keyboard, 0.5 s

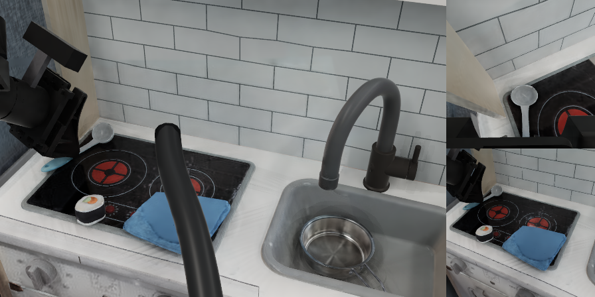R -234 481 646, 44 66 61, 74 12 -66, 34. Camera 570, 0 60 80, 100 0 0

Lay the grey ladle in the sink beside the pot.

> d1 f4 w2 x1
